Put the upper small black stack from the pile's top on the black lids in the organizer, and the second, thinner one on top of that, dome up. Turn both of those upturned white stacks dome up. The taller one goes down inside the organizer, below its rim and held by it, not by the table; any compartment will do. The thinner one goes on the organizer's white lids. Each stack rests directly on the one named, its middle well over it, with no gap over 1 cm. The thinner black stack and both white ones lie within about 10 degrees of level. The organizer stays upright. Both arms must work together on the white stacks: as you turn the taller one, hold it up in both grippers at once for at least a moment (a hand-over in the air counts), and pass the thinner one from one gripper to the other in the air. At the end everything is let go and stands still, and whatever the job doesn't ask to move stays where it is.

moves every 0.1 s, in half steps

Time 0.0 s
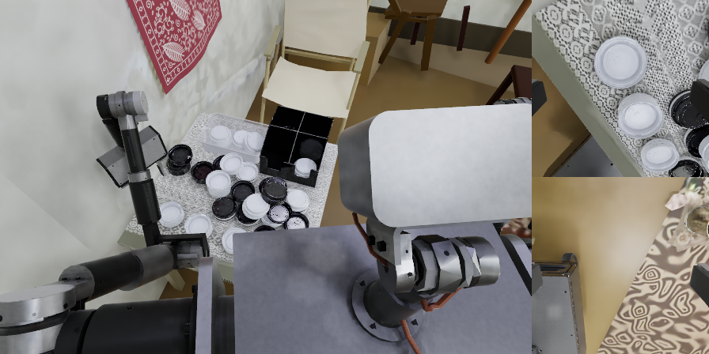C555 R625693381500600499599500510082e640688330 L416690383501600503570497571082e438680326

R485500502502498501500
R475498507504496501500 L498502496
R444498512507492504500 L498502496
R419498517510488506500
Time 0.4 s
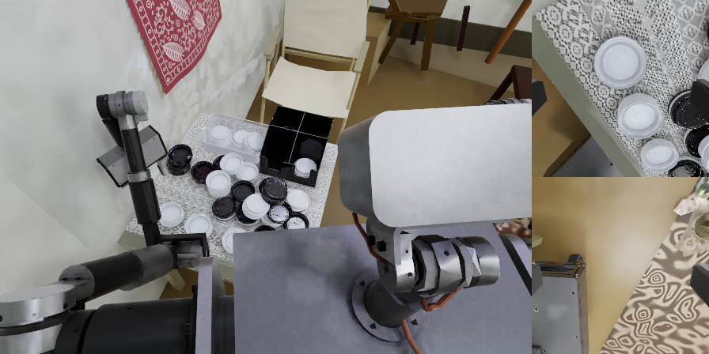C555 R616694382497600501599503515082e635689330 L416690383501600503570497571082e438680326

R395500517512484511500
R378500521514482512500
R375498521513482509500
R374498519515482510500e443500498
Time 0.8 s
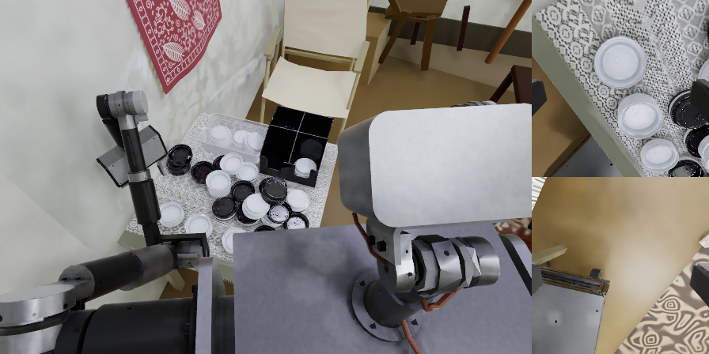C555 R589694386487599509595510529082e620689329 L416690383501600503570497571082e438680326

R374498519514482512500e447498496
R377498519514482512500
R375498521515482510500
R377500519515480510500
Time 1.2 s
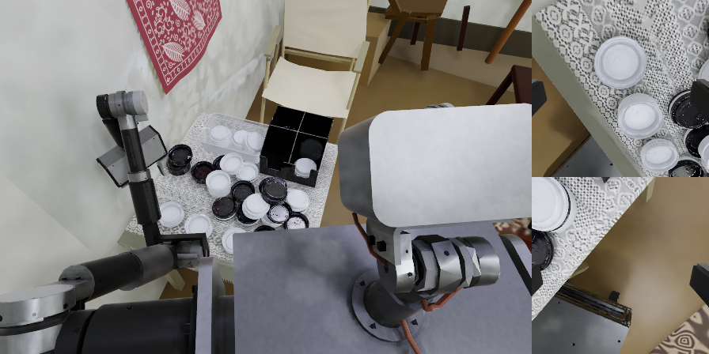C555 R561694390476596516589515543082e608689327 L416690383501600503570497571082e438680326

R374498519514480512500
R377498519514482512500
R377498519514482512500
R374500519514482512500
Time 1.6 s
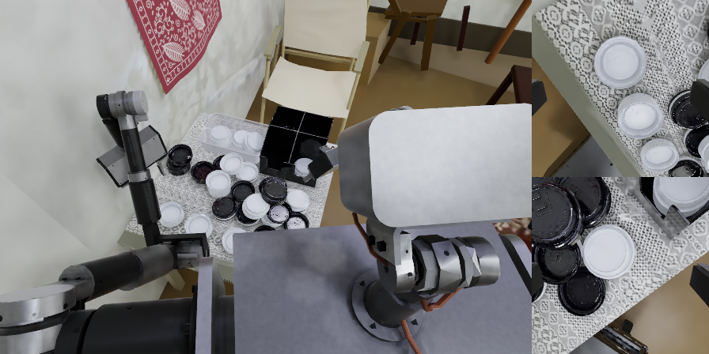C555 R533694394464591521581519556082e598687326 L416690383501600503570497571082e438680326

R378500521513482509500e477484517
R382500519513482509500e485482524
R403508516512486508500
R424516508510488506500
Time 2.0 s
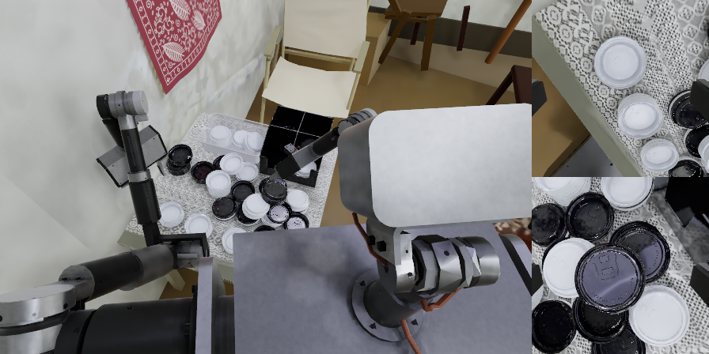C555 R509695397454586523571520567082e593684328 L416690383501600503570497571082e438680326

R456528499507492504500
R485536492e531512501
R499532492e540512509
R510530495
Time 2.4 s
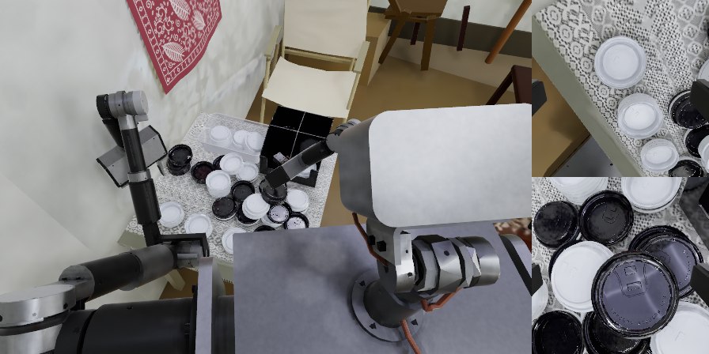C555 R503701394452585523569520570082e595686327 L416690383501600503570497571082e438680326

R509514502
R507504504
R505500507
R505500507
R506500505
R505500507
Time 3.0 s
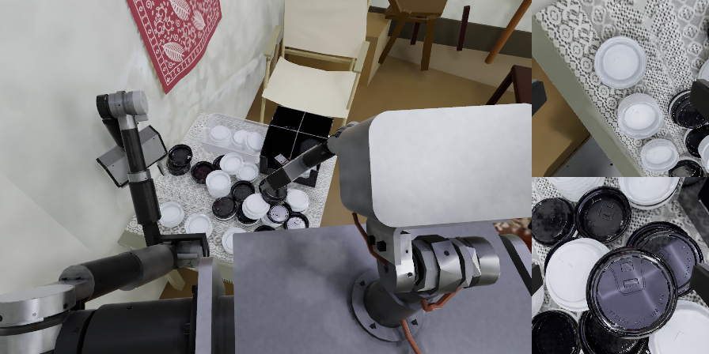C555 R504703394452585523569520569082e596686326 L416690383501600503570497571082e438680326

R502500504
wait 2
R503508503
R506516505
R509532505497502497500
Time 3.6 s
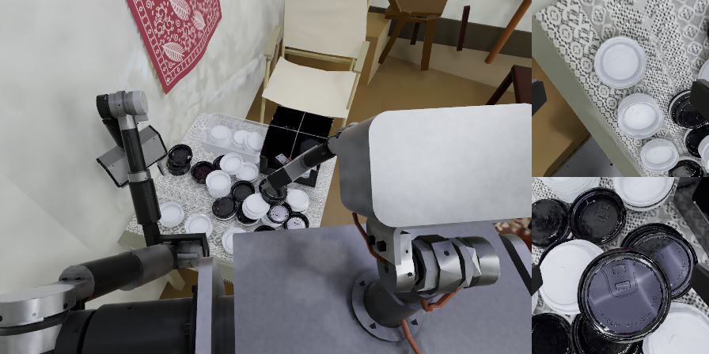C555 R505705396453585524570519569082e597687326 L416690383501600503570497571082e438680326

R509544505497504495500e520502507
R504546498e524506503
R504546493
R502534494
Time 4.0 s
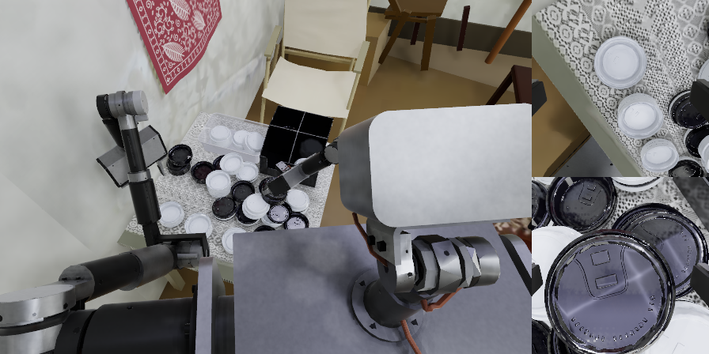C555 R506714395455586524571518568082e601688326 L416690383501600503570497571082e438680326

R501524493
R500510497498500499495
R500504500498500499495e506498508
R499500502500500500491e508498507
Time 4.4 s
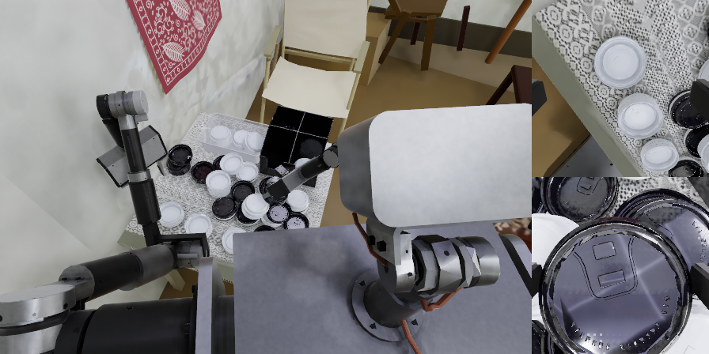C555 R506716394455586523571519568080e601689325 L416690383501600503570497571082e438680326

R500500500500500500495
R500500500500500500495
R500500500500500500495
R500500500500500500505
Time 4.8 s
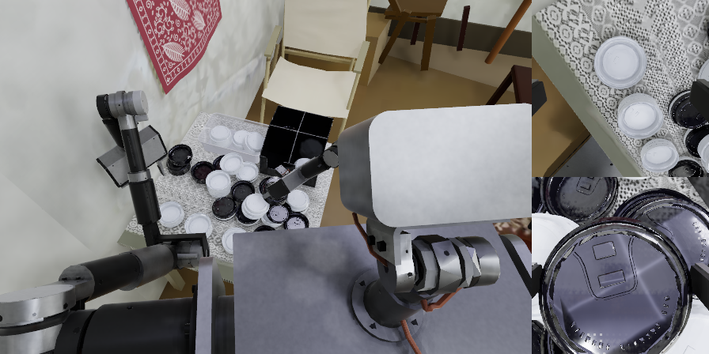C555 R506716394455586523571519568079e602689325 L416690383501600503570497571082e438680326

hold
hold
R502490501
R503482500
R507462514501504498500
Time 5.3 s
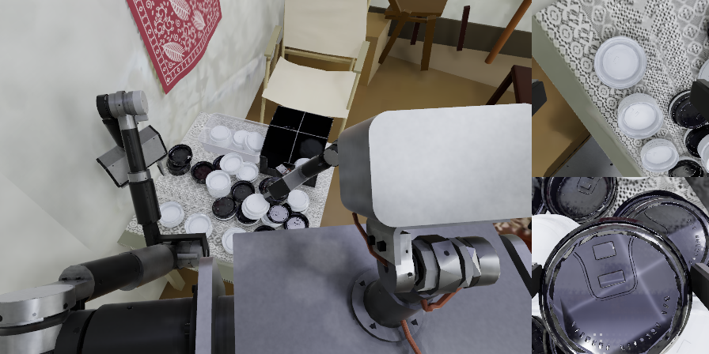C555 R507714395456587523572518567079e601688327 L416690383501600503570497571082e438680326

R509444526501506496500
R512430550501510493500
R515420571502514491500e482444578
R520426592504516490500e489434586
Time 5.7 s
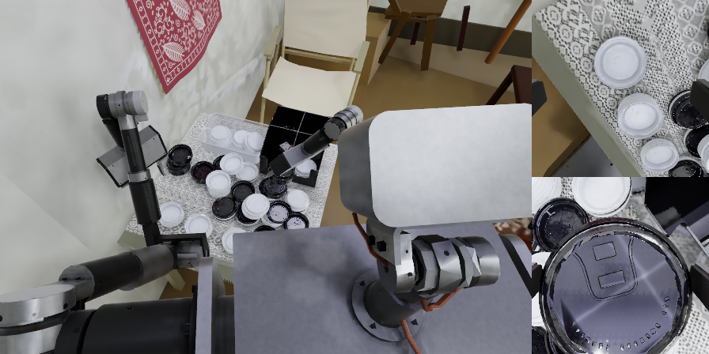C555 R511700407464589527578513561079e598679339 L416690383501600503570497571082e438680326

R528434610505516488500
R536448614504514490500
R542464616502514491500
R540482612502512491500
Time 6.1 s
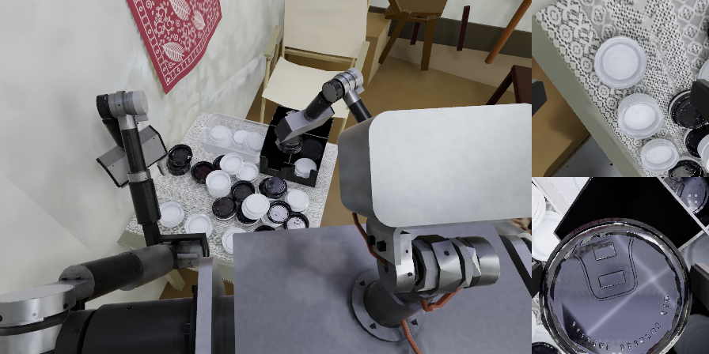C555 R518691431474591532585506552079e596665353 L416690383501600503570497571082e438680326

R537490607502510491500
R521498588501506496500
R506506572500504497500
R496510547e474468509
